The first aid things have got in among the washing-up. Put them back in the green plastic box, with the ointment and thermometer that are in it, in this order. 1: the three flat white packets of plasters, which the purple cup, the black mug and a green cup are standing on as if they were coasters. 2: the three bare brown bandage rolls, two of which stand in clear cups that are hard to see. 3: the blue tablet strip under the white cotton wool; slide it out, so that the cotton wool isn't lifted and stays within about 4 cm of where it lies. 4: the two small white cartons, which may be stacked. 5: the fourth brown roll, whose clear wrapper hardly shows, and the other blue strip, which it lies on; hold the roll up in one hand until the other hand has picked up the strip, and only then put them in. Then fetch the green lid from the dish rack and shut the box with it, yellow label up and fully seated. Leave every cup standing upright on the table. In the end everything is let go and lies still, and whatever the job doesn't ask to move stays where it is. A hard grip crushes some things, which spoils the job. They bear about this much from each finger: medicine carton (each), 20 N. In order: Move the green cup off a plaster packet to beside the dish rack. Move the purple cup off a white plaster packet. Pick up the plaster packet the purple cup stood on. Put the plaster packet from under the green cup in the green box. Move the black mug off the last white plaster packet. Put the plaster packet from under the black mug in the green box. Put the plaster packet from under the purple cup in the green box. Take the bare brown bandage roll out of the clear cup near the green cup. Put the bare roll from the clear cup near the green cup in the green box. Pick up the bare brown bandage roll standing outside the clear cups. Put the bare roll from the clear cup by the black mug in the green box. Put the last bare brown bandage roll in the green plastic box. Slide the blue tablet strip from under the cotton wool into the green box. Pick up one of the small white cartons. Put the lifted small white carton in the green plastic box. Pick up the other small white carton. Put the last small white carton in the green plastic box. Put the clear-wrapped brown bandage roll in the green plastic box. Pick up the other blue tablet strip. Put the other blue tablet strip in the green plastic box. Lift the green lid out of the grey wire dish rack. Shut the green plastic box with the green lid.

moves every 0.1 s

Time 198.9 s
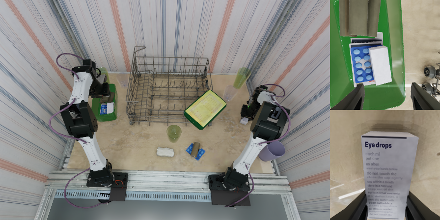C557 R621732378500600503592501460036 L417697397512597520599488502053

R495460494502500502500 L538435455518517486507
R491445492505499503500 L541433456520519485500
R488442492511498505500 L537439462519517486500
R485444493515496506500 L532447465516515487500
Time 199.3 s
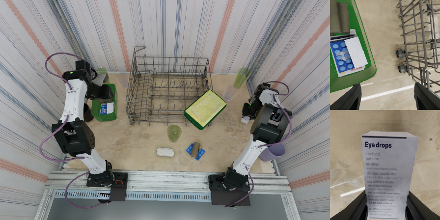C557 R620722377499600506592503460036 L427681385527591532596478482056

R482454492517495509500 L529454467514514487500
R484473490511495508500 L521467476510510490500
R482478491512495509500 L522466474510510490500
R480476493516494509500 L525463472511511489500
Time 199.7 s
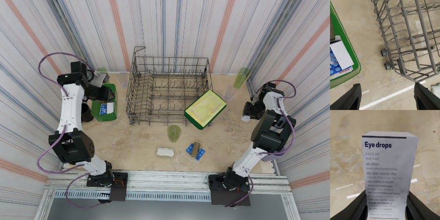C557 R615715373493599515592513463036 L433673379538585536591472470056

R478471492519493510500 L527460469513512489500
R476461494524493510500 L533454464516514487500
R474456497528492511500 L538452460518516486500
R471457496529491512500 L541455461518517485500
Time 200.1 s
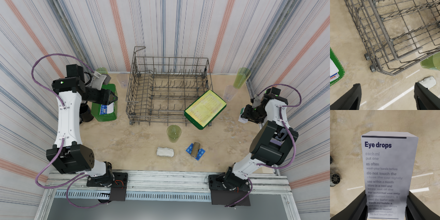C557 R608707367483594531591526469036 L440663370550576541584469455056

R471457496529490512500 L542458463518517485500
R476464500524491510500 L536466471515515487500
R476465500524491510500 L538469472515515487500
R475465499525491510500 L541469473516516487500
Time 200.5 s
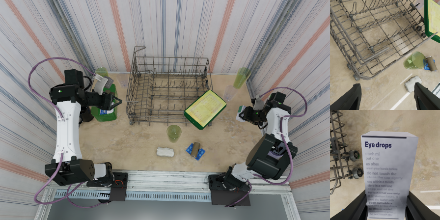C557 R602700364473584546590540480036 L449657362563566541574466442056

R477467497523492509500 L538470475516514488500
R476462497525491509500 L540468476518515488500
R474460498527491509500 L542469478519515487500
R477464497524491509500 L538473481517513487500
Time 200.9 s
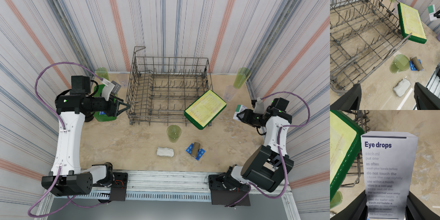C557 R596693361465573558586549490036 L460654354574556538562468428056

R474463496525491509500 L539475483518513486500
R473462496527491509500 L541475484519513486500
R474466495524491508500 L537476486517512487500
R474464495526491509500 L538475488518512486500
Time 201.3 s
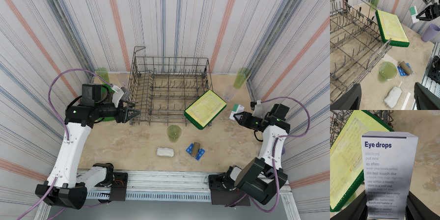C557 R589688359457560567583556504036 L472654349583546533549470418056

R473462495527492510500 L539475489520512485500
R475467494524492510500 L536478489518511486500
R472465494525492510500 L537475489519511486500
R471464494526491510500 L537472491521511485500
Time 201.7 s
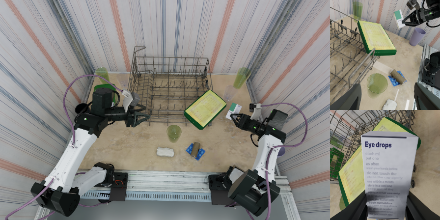C557 R582683356450544575578561516036 L484656345591535524534474410056

R473468493524492509500 L533474491520509487500
R470465492526491509500 L533476492521509486500
R466463492528490509500 L534476494523509484500
R470467492524490508500 L527477495520508486500
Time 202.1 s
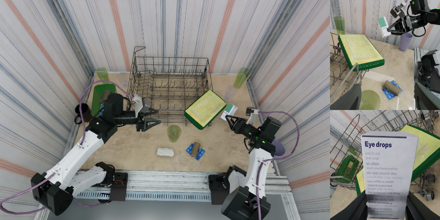C557 R574680354445525579571564529036 L496658341596524514519483403056

R469465491525490507500 L529481498519508485500
R469464491526490506500 L531485501520508484500
R470469490523490505500 L528488500518508486500
R469467488524487502500 L517482500514505488500
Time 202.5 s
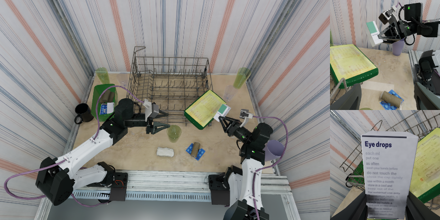C557 R565677352436508577563564545036 L506663340599516506508490401056

R469466488526484498500 L505471501512501489500
R463471485527481496500 L499469500511500491500
R460475483527479495500 L498476498507500493500
R458478481527478495500 L498480498506500494500
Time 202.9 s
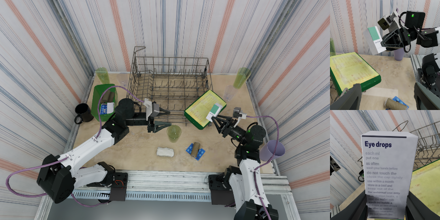C557 R554673350424497564553554566036 L507660341599511507507496400056

R458480480528478495500 L498481498505500495500
R457482479528478495500 L498481498505500495500
R457483478529478496500 L498482498504500495500
R457485478530479496500 L498482498504500495500
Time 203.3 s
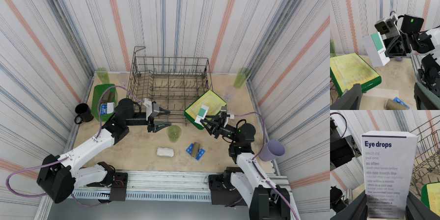C557 R540673346410492543536543583036 L507660341599511507507496400056

R458487478532480497500 L498482498504500495500
R461488479531481497500 L498483498504500495500
R466485482531484499500 L498483498504500495500
R472482485530486500500 L498484498504500496500
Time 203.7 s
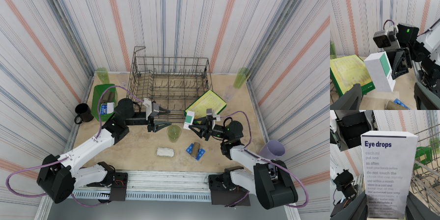C557 R527678342403492522519531593036 L507659341599509507507497400056

R482477490526491502500 L498486497504500497500
R486477491524492502500 L498487497503500497500
R487479491522492502500 L498486497503500497500
R485482492520492502500 L498487498503500497500
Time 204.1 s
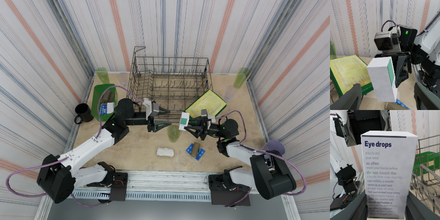C557 R522677341401490514511520597036 L507659341599509507507497400056

R487484492518493502500 L498487498503500497500
R489483493517493502500 L498487497503500497500
R490483493516494503500 L498487497503500497500
R490483494516494503500 L498487498503500497500
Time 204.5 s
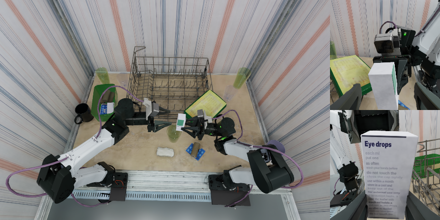C557 R518678340401491508507515599036 L507659341599509507507497400056

R490485493515494503500 L498487498503500497500
R492484494515495503500 L498487497503500497500
R495483495514496503500 L498487497503500497500
R497482495513497503500 L498487498503500497500
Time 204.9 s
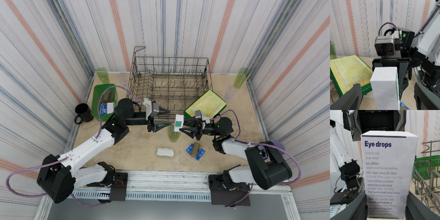C557 R516678340401491505504512599036 L507659341599509507507497400056

R498483496512497503500 L498487498503500497500
R498483496511497503500 L498487497503500497500
R498483496511497503500 L498487497503500497500
R498484496510497503500 L498487498503500497500
R498484496510497503500 L498487498503500497500
R498484496510497503500 L498487497503500497500
R498484496510497503500 L498487497503500497500
